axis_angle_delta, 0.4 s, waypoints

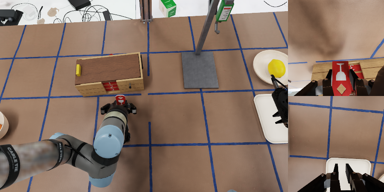R 360 -439 180, 0 0 -100, 100 8 0, 19. L 478 115 77, 68 4 -73, 0 100 6, 39. Camera 177 -12 798, 42 4 -91, -2 -100 -5

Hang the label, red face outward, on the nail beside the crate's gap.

right position: 0.0 0.0 0.0; rotation: -0.21 0.29 0.93 0.5; gripper: 1.8
left position: 0.7 -2.8 -0.1; rotation: -0.24 -0.92 0.31 8.4; gripper: 0.0
